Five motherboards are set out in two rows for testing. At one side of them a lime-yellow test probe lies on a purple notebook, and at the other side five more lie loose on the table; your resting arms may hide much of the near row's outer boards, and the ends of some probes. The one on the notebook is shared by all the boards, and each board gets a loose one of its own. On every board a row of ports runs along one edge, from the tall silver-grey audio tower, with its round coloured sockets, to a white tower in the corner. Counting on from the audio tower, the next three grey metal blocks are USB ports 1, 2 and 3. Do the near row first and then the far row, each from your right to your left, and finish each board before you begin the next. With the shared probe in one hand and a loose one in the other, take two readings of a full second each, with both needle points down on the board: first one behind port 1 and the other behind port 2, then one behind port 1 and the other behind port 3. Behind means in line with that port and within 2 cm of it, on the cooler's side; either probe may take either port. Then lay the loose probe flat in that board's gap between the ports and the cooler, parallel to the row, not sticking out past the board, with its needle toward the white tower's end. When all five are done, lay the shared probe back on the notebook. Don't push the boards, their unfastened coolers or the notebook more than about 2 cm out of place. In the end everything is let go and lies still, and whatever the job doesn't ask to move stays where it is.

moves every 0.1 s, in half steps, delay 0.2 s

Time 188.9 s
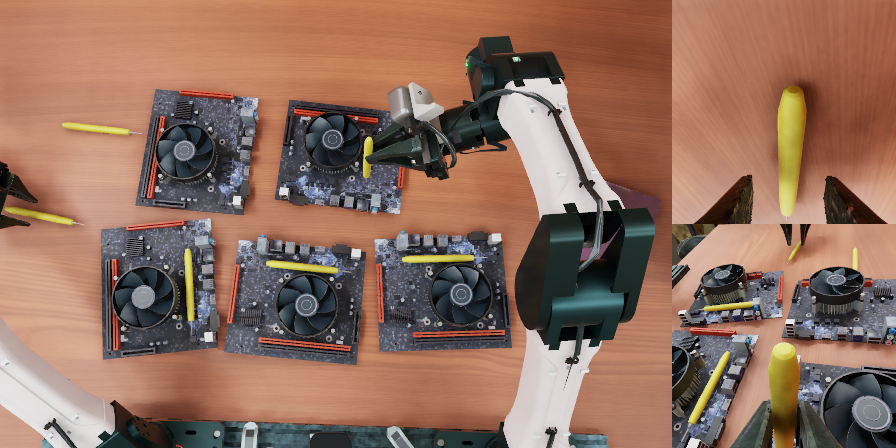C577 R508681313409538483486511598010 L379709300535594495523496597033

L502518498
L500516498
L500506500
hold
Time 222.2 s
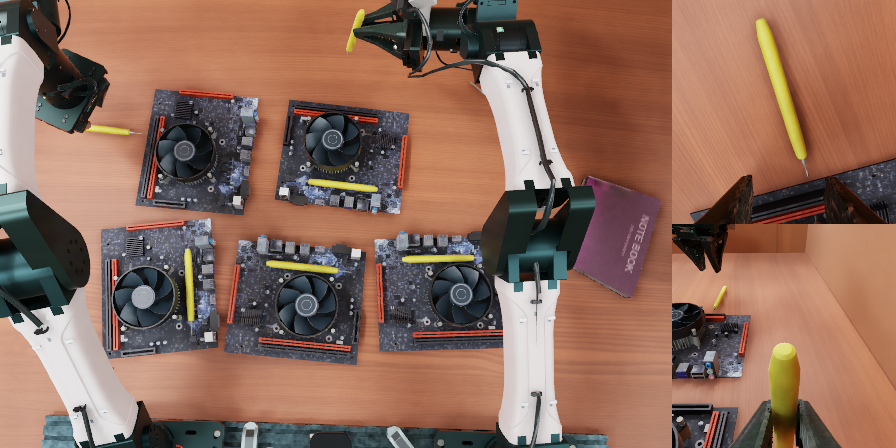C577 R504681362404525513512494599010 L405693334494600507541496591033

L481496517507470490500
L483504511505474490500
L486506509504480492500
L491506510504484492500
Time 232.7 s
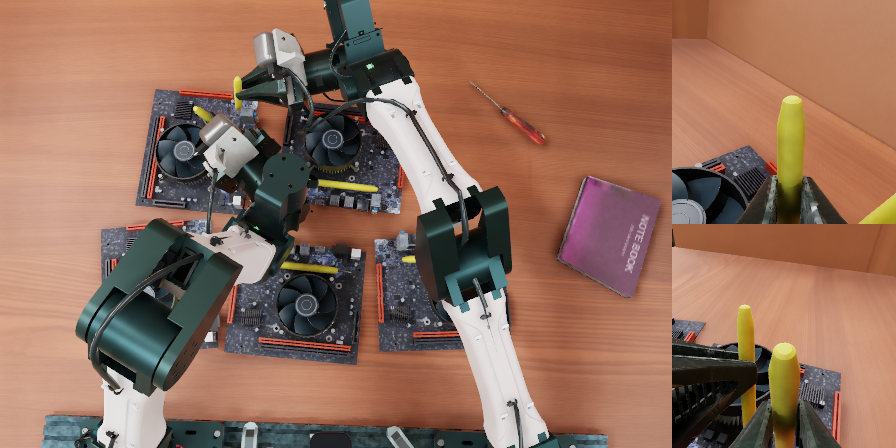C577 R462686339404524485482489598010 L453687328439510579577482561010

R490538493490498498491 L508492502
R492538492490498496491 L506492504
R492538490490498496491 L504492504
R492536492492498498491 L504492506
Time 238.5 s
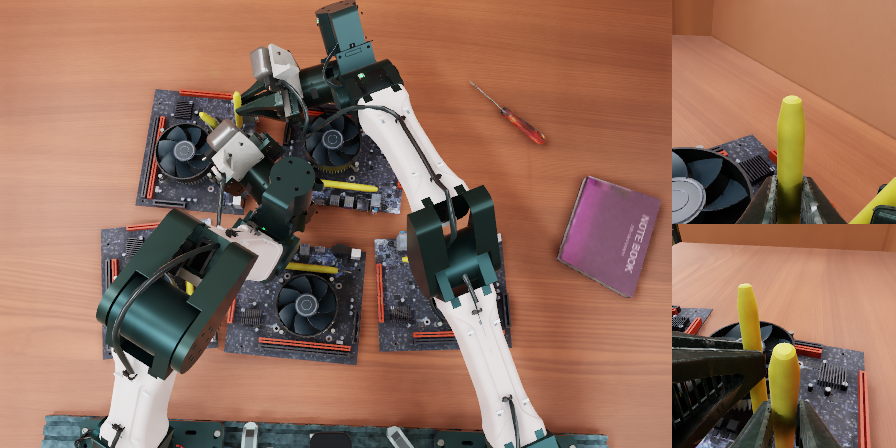C577 R461695337405525481480497598010 L454692328437509577575482563010

R502504500 L500504498
R502504500 L500504498
R502504500 L500504498
R500504500 L500504498
R500504500 L500504498
R502504500 L500504500
R502504500 L500504500
R502504500 L500504498
R502504500 L500504498
R500504500 L500504498
R500504500 L500504500
R502504500 L500504498
R500504500 L500504498
R500504500 L500504498
R500504500 L500504498
L500504498
R500504500 L500504500
R500504500 L500504500
L500504500
L500504498
L500462502506502496491
L502422504516502491491
L502424504516502491491
L500428504518500491491
L500430506519498489491
L500430506519498489491
L500430506519496489491
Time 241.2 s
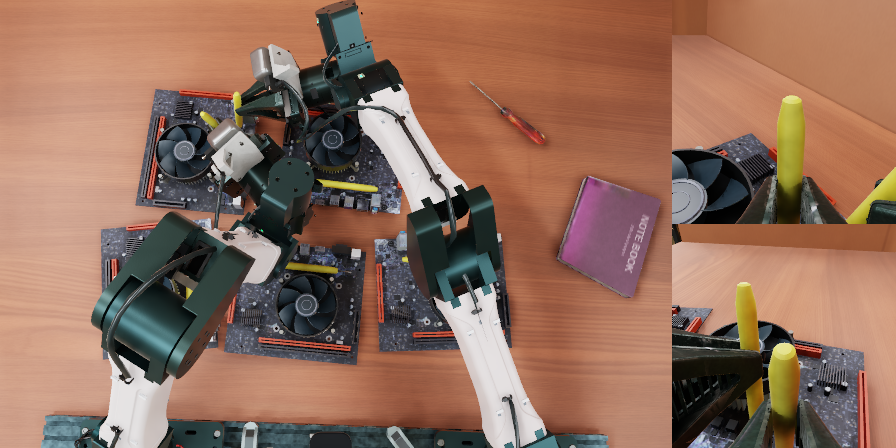C577 R461696337405525481480497598010 L455691328439510579577485562010

L500430506519496489491
L500440496516498491491
L497460484510498494491
L497486476502500500491
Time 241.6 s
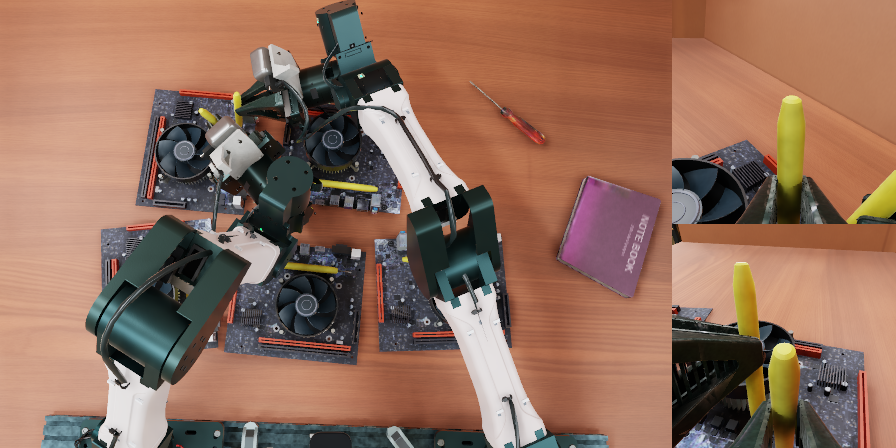C577 R461696337405525481480497598010 L455687328440509579577481561010

L497502474498500502491
L497504478496498502491
L497500482
L497492488502498500491
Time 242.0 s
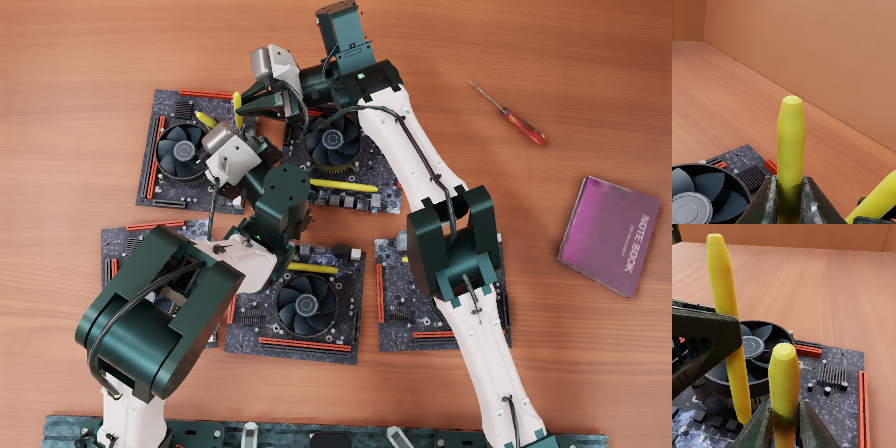C577 R461696337405525481480497598010 L455686325441509580578481560010

L496496490502496500491
L496502494500496500491
L496506494
L496504494
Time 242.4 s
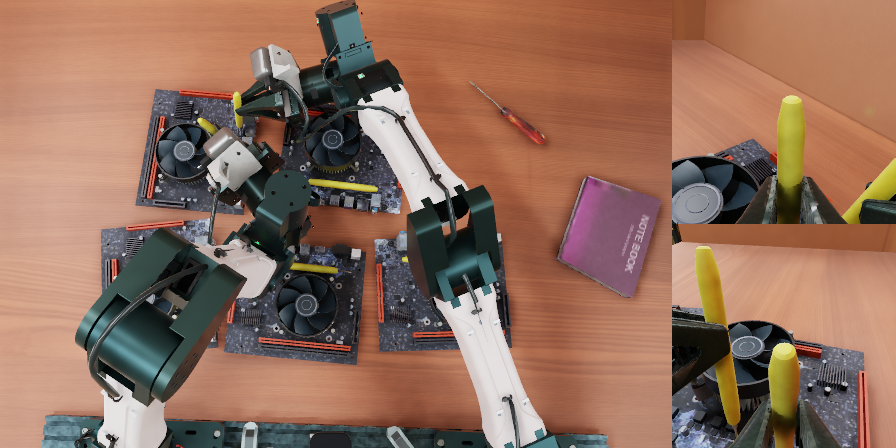C577 R461696337405525481480497598010 L455687324441509581579483559010

L496504494
L496504496
L496504496
L496504496
L496504496
L498504496
L498504498
L498504498
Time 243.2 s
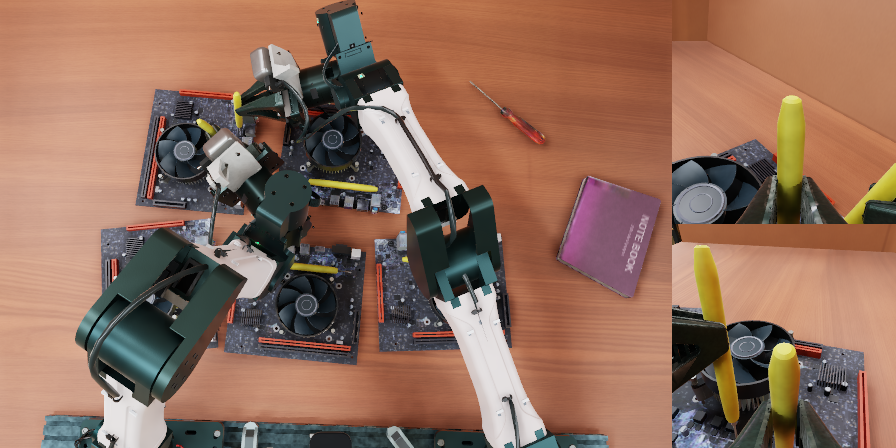C577 R461696337405525481480497598010 L455687323440509580578483560010

L500504500
L500504500
hold
hold
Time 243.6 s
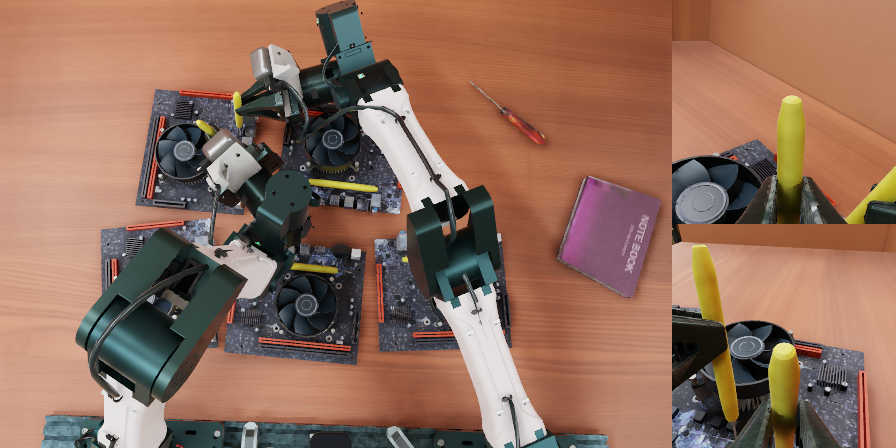C577 R461696337405525481480497598010 L455687323440509579578483561010

hold
L500512500496500502491
L500518500494500504491
L500516500
L500516500
L500514500496500502491
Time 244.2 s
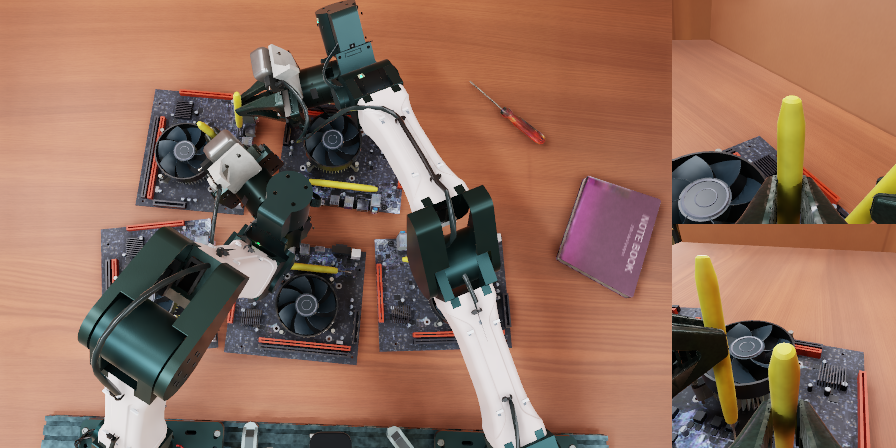C577 R461696337405525481480497598010 L454689323440510579578485561010

L500518498494500502491
L500514500
L500514500498500502491
L500514500
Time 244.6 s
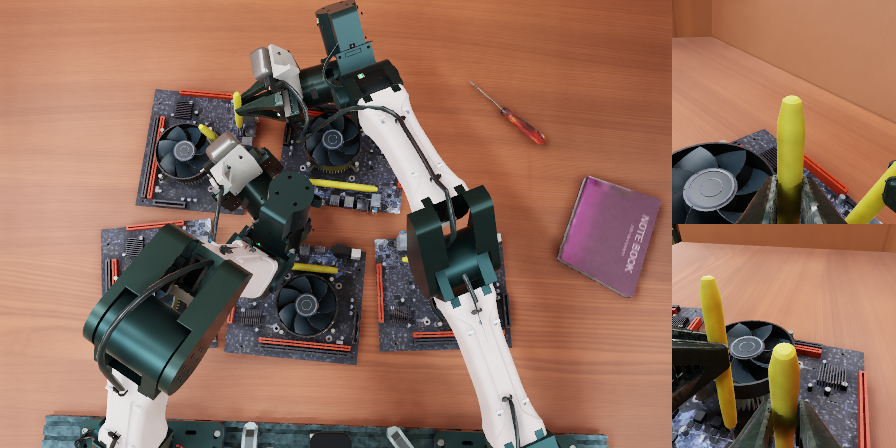C577 R461696337405525481480497598010 L454691322440511579578488561010

L500514500
L502514502496502502491
L502514502494504504491
L502514502494504504491
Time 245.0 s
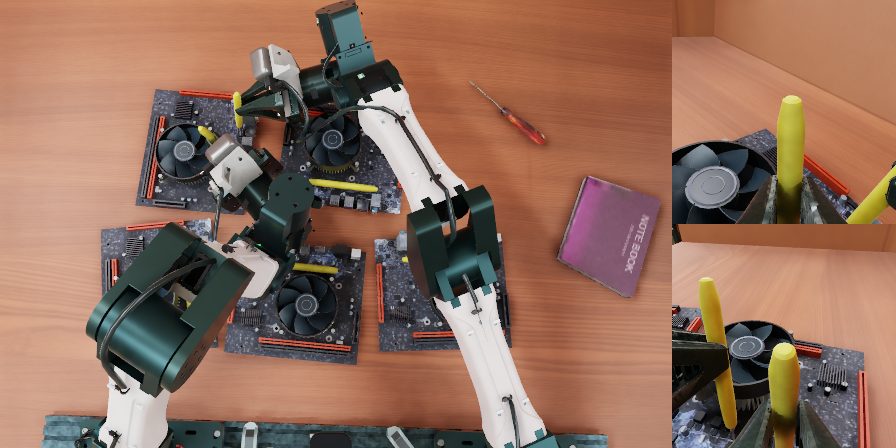C577 R461696337405525481480497598010 L454691322439510578577486562010

L502514502494502504491
L500512502494502502491
L500512500494502502491
L500510502
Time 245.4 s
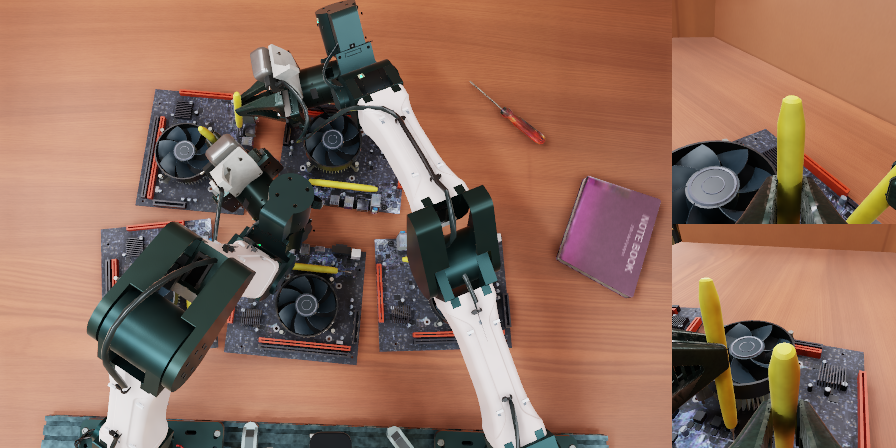C577 R461696337405525481480497598010 L454691322439510578577486562010

L500510502
L500508502
L502508502
L502508500
L502508500
L500508500
L500508500
L500508500
L500508500
L500508500
L500508500
L500508500
L500508500
L500508500
L500508500
L500508500
L500508500
R500456502508502504491 L502466504508502496491
R500410502516502507491 L504426506517502489491
R502414500512502505491 L504428506517502489491
R502416502510502504491 L502432506515502489491
R500418502510502504491 L500438504515500489491
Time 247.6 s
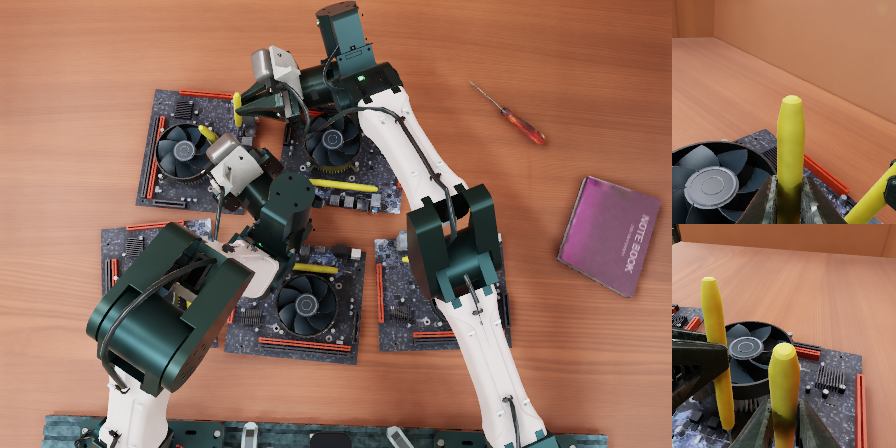C577 R460695337405524482480494598010 L454691322439510579578487561010

R500420502510502504491 L498442502515498489491
R500420502510502504491 L498442500517498489491
R500418502510500504491 L498442500517498489491
R500424500510500504491 L498440502515498489491
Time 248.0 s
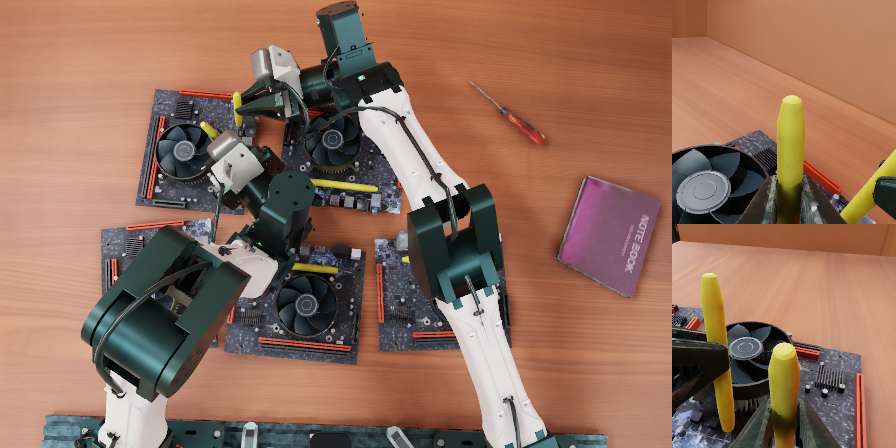C577 R461695337405525482480494598010 L455690323441511580579487560010

R498436504512500505491 L500448504512498493491
R502454502508500504491 L500460504502500496491
R508478496500502500491 L502470504494502496491
R526486491492506492491 L504472504490506495491
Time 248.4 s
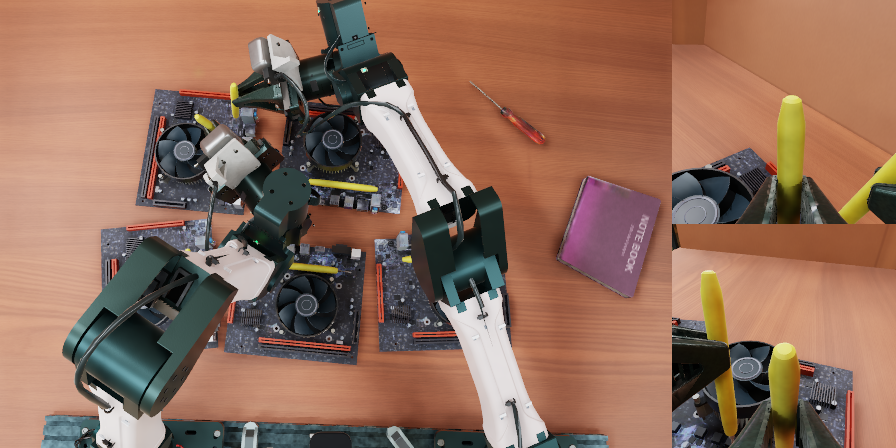C577 R461687338404524483481491598010 L455683323441509580578482559010

R543488488485510487491 L506474506488510491491
R561484485483516481491 L511478511485514487491
R580482488485520479491 L513480517487514485491
R576490494489520481491 L513476521493510482491
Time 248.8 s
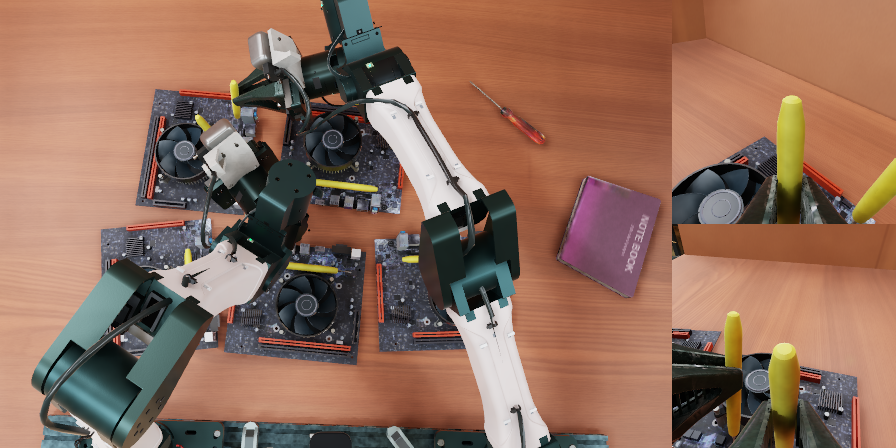C577 R463681334405527484482497598010 L455683321444520580581496558010

R580500494489520479491 L513478521491510484491
R582514488483522475491 L511480519485512485491
R573522486485520475491 L511478519487510487491
R580524488485520475491 L513476523487512485491
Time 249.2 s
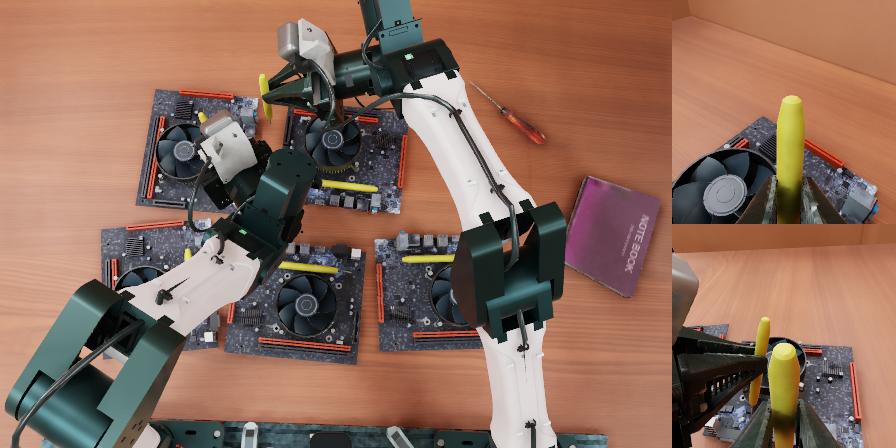C577 R475674332407536491493506600010 L455684321449533580585504553010

R585526486483520473491 L515478521483514487491
R578528488485518477491 L511478521485512487491
R580534488487520475491 L513476521485512487491
R583538482483520473491 L513476521481514489491
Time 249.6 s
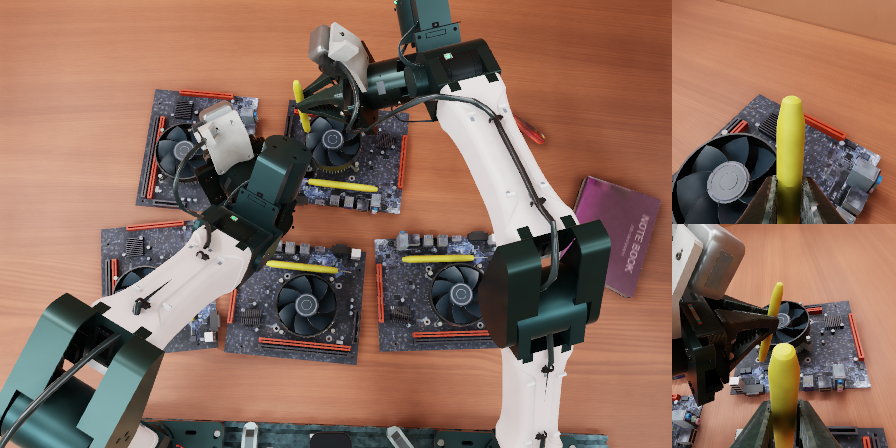C577 R488674328412547497505515599010 L455685322455547576588510546010

R575540482481518475491 L513476521484512491491
R581540484483520475491 L515474523484514491491
R585544482481520475491 L515478521480514493491
R579544480481518477491 L511478521482514493491
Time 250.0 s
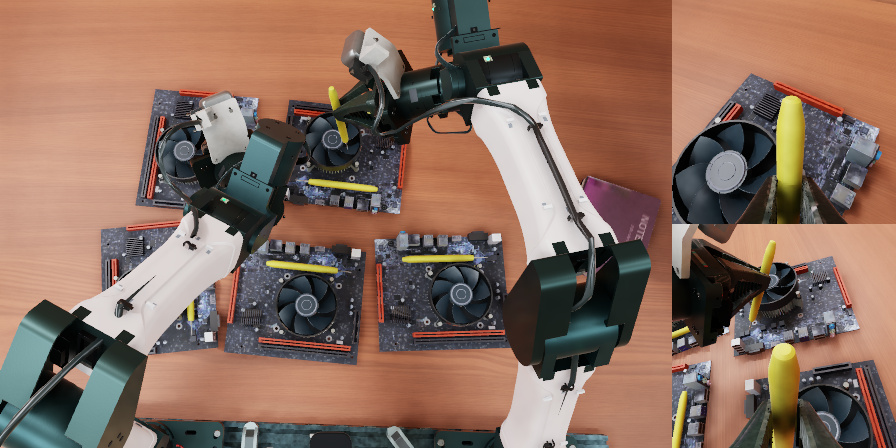C577 R500675325418557503518521596010 L456685322461559570591514538010

R581544482481520475491 L513482523482514493491
R585546478479520473491 L511490519478516495491
R577544476479518475491 L513494519480514495491
R581542478479520475491 L511502521476514497491
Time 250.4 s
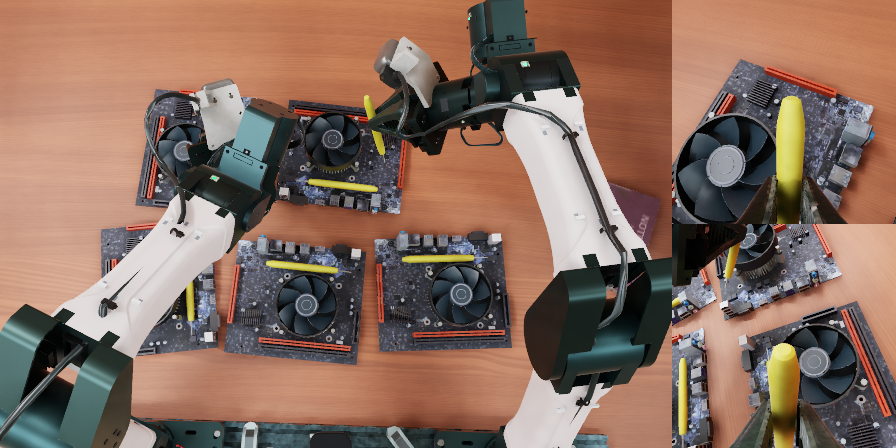C577 R513678322426567506531526592010 L456683323467570563594517530010

R585544474475522475491 L511512519472516497491
R579542476475520477491 L511512519474514497491
R583544476477522475491 L511510519474516497491
R587544474475522473491 L511508519472516497491
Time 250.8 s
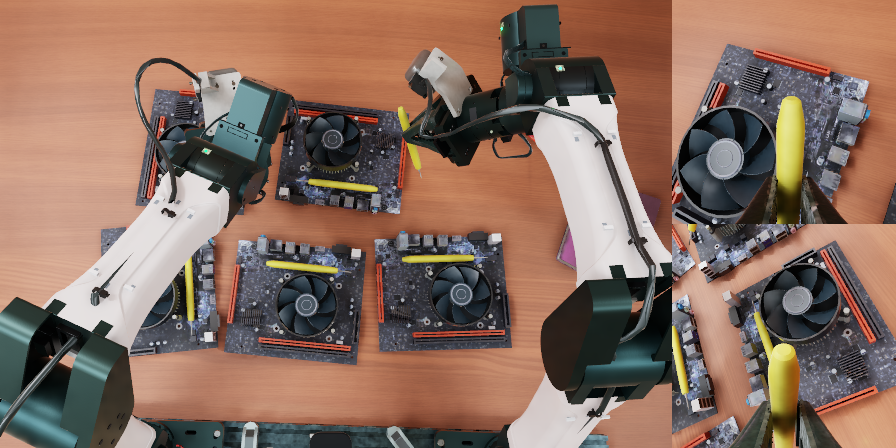C577 R525680319435576507543529585010 L457684324472580553596520520010

R579542472475520477491 L509508520476516497491
R585540474477522475491 L511510521476516497491
R589540474477522475491 L511512517472516497491
R579536474477520477491 L509512520476514497491
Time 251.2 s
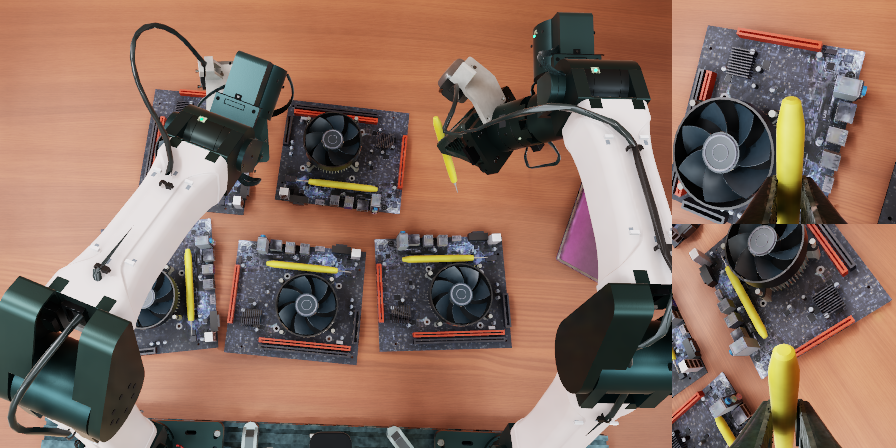C577 R538683316446584507556530577010 L458684324476588541597522509010

R581542478475522475491 L509514520476514497491
R585550478473522475491 L507516518474516497491
R581550482475520477491 L507518520476514497491
R587550482473522475491 L505528518478512497491
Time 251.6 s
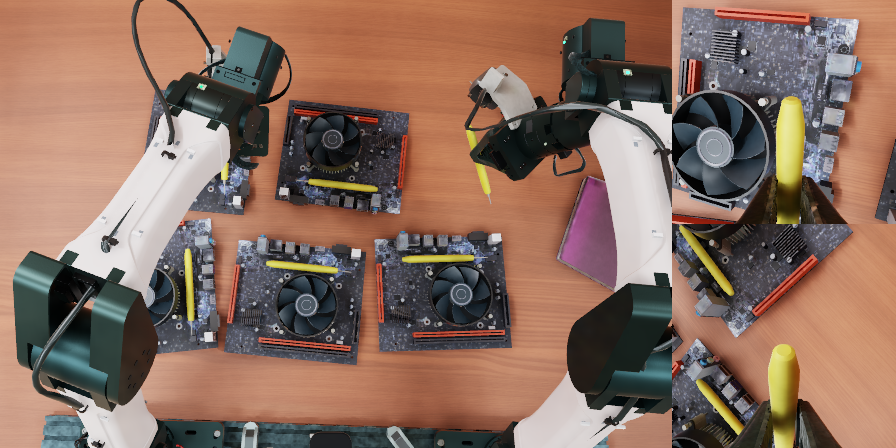C577 R550685312457590505567529568010 L458686325479594527597522498010

R589550478471522473491 L503538516478510499491
R583550482473520477491 L501538514482508499491
R587556480473522475491 L499542514486504501491
R591560475469522476491 L495544514488502501491
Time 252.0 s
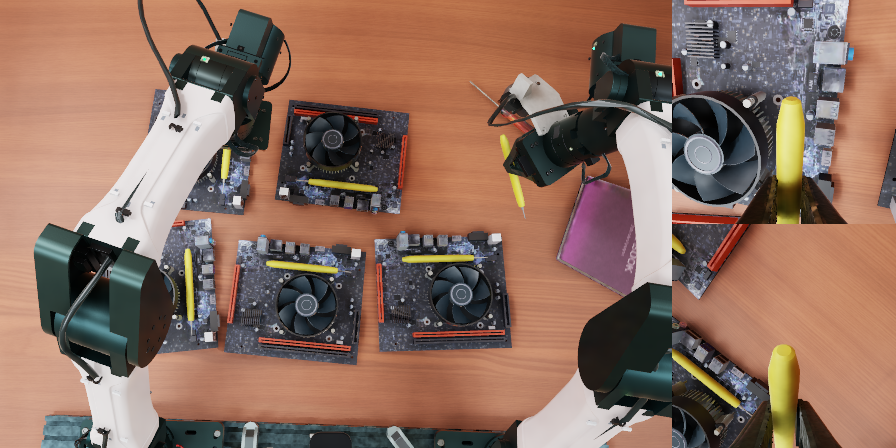C577 R563686309468595501578525558010 L459689326481597515597521489010

R583556476471520477491 L495540514490500502491
R587556476471522477491 L495534512492500502491
R591556473469522476491 L495526512
R583554476471520477491 L497518512
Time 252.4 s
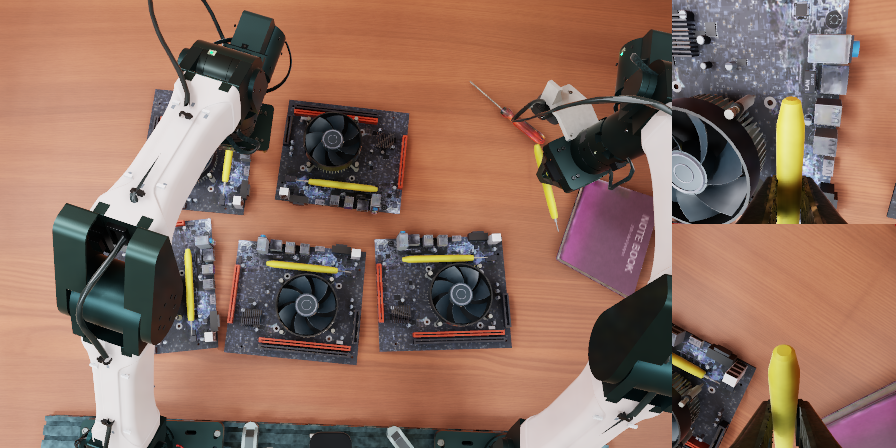C577 R575689305479598496586520546010 L459695327480598509597521486010

R587556474469522476491 L497514512
R591556471469522476491 L496514510
R585554472471522477491 L494514508
R583546470473520477491 L496514510
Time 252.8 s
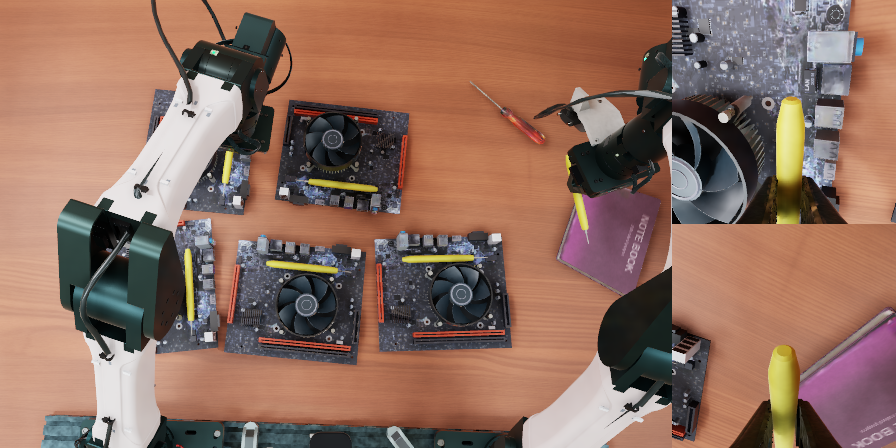C577 R587691302490599489593514535010 L459696327480598508597521485010

R575540470473518479491 L496512508
R567536475475516481491 L498506508
R555536479479514485491 L500500506
R545544480479510489491 L500496506
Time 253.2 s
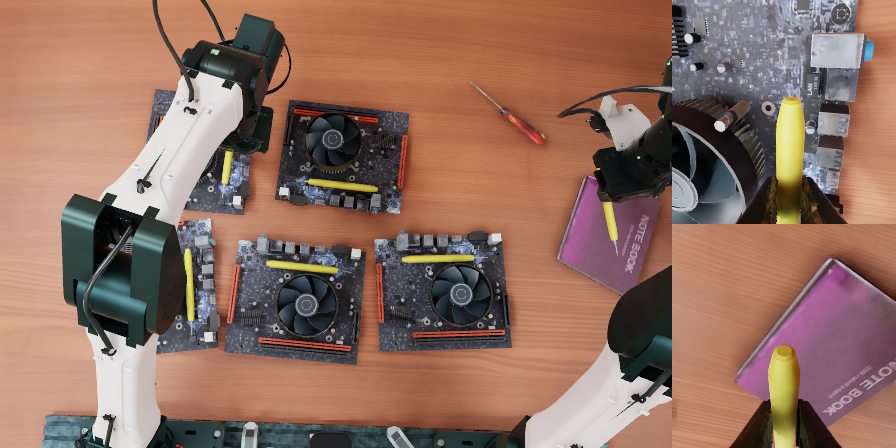C577 R598692299499598482597505524010 L458699327480598506597521486010

R537550482478508493491
R531554482478508495491
R527554483478506497491
R525550483480506497491
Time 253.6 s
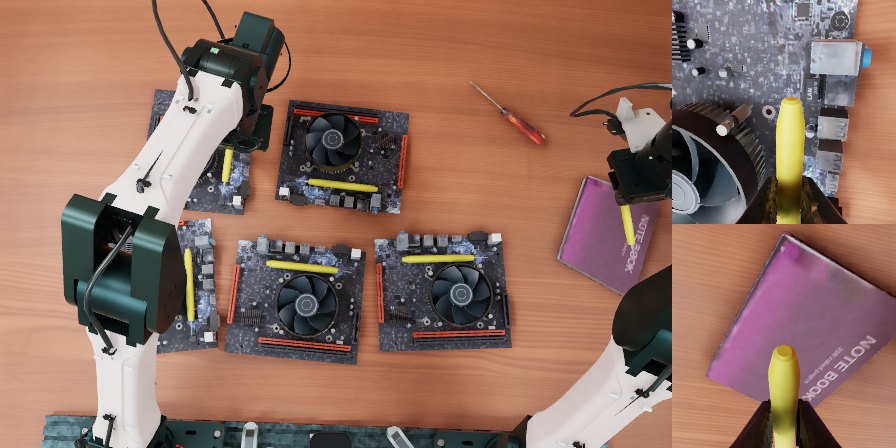C577 R604693297504598479598500519010 L458698328480598507597521486010

R523544485482504499491
R519548487482504499491
R515552487482502501491
R511552487482502501491
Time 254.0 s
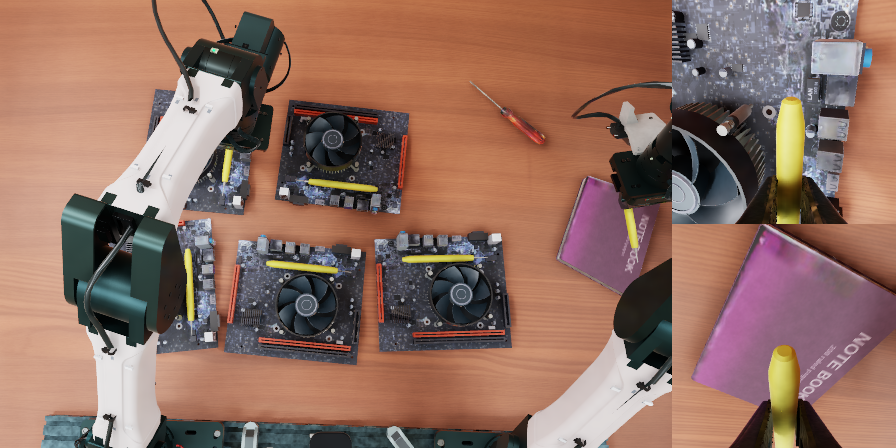C577 R606695297505597476599499516010 L458698328480598507597521486010

R511548487484502503491
R511542487484502501491
R509540488486502501491
R509540488486502503491
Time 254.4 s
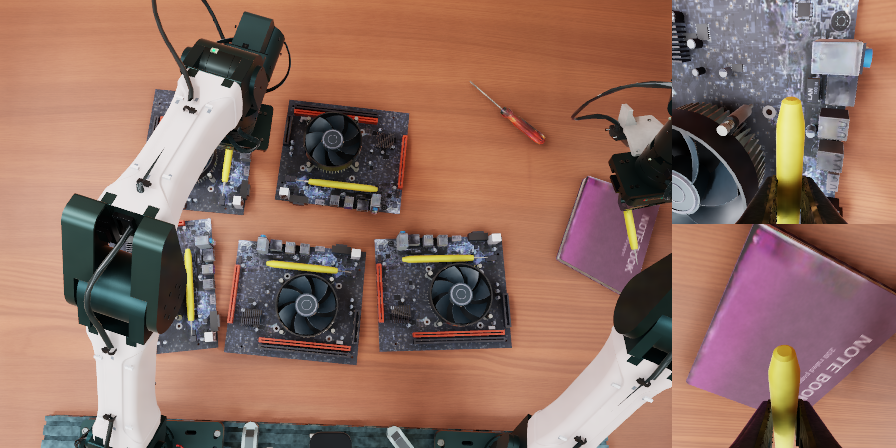C577 R606696296505596474599499516010 L458698328480598507597521486010

R509540488486500503491
R507536490488500503491
R506524492492500500491
R502508496
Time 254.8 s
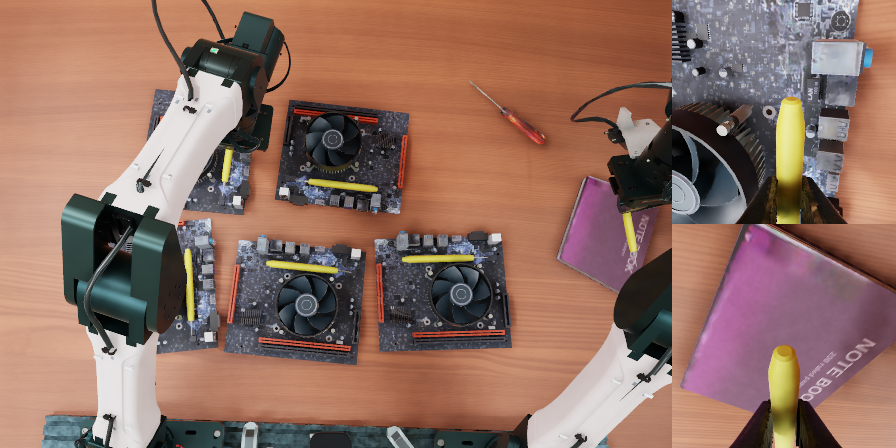C577 R607699296505595471599500515010 L458698328480598507597521486010

hold
hold
hold
L498504500
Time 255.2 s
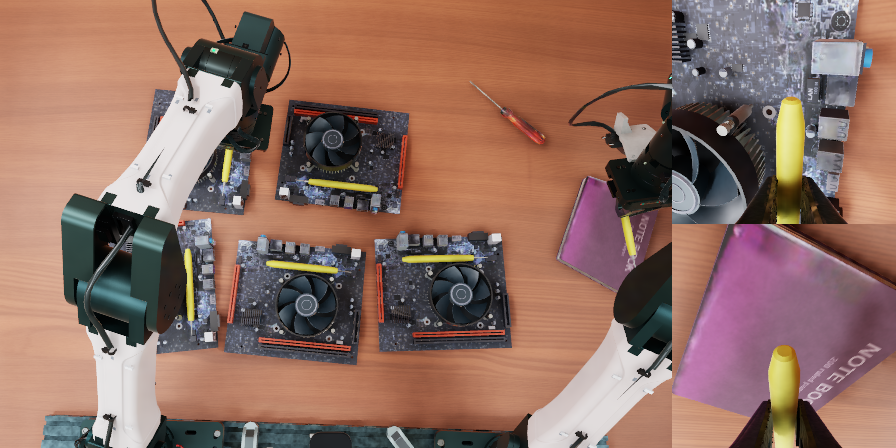C577 R607701295505595469599500515010 L458698328480598507597521486010

L498510498498498500491
L494522496494498502491
L492534496492498502491
L492538496492498502491
L492532498494498502491
L496524500
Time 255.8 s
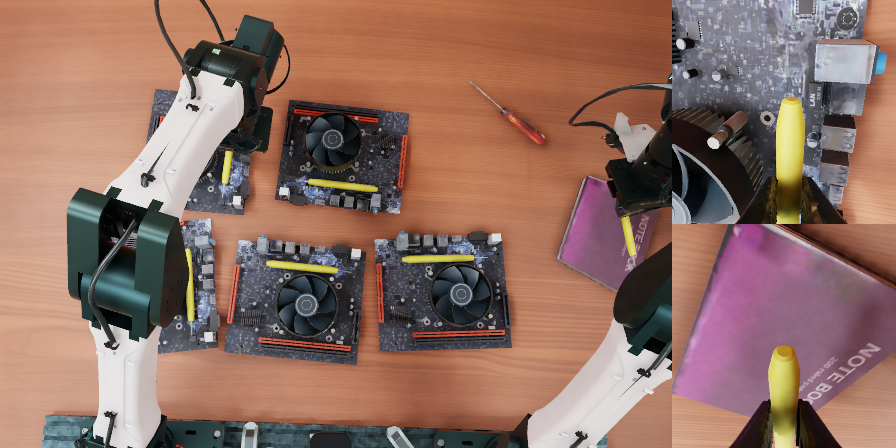C577 R608701295505595468599500515010 L457702328479598504597521486010

L498516500
L498514498
L496518496496500502491
L494522492494498502491
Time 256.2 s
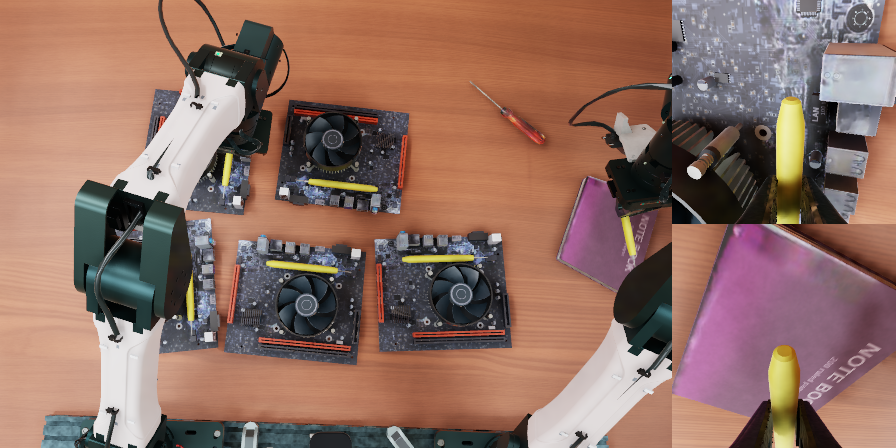C577 R608701295505595468599500515010 L457706329479598503597522486010

L494520492494498502491
L496512496
L498506500
L500504500
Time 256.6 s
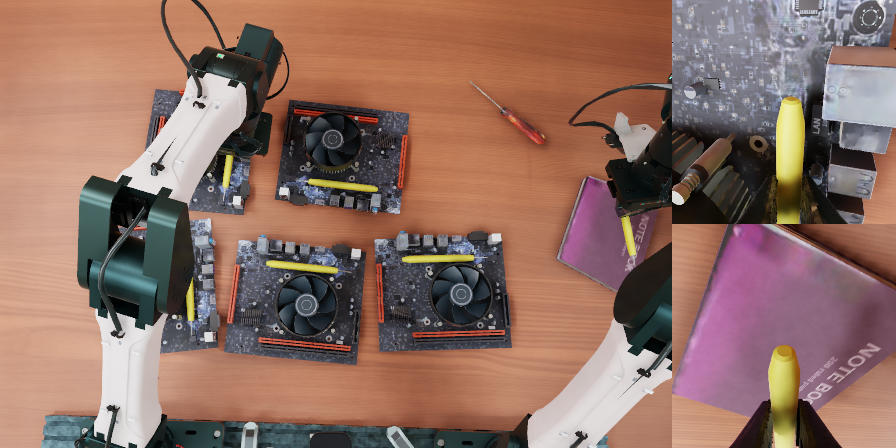C577 R608701295505595468599500515010 L456709328478598501597522486010

hold
hold
hold
hold
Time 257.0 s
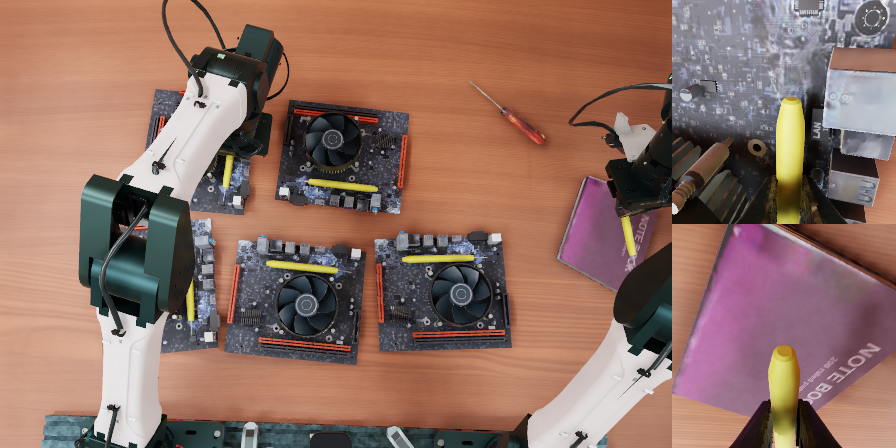C577 R607701295505595468599500515010 L456709328478598501597522486010

R488492497502498504491
R478480495504494506491
R452476502509488514491
R432468511517484517491
R413456524525480523491 L500486500504500500491
R402450535529476527491 L500472500506500498491
R413454532527478525491 L500466498506500498491
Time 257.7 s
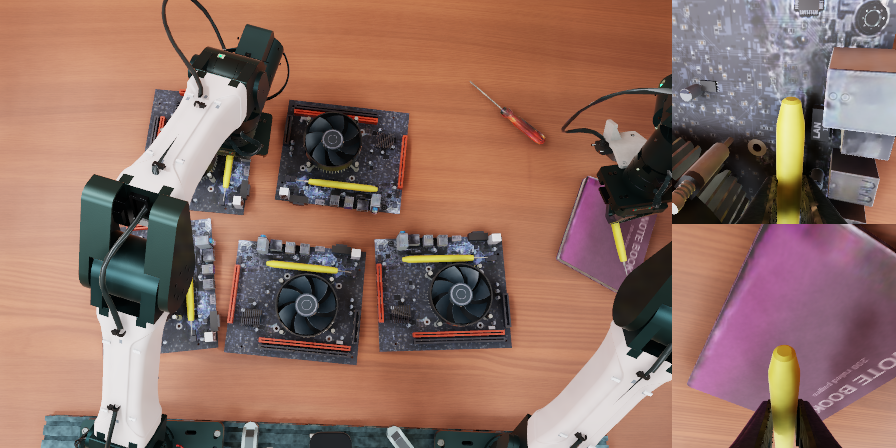C577 R603702293500595467598506519010 L456709328478598501597522486010

R413458530527478527491 L500458494508500498491
R407460529527478527491 L502448492508500498491
R415460526525480525491 L502444490508502498491
R409456529527478527491 L504434492514502499491
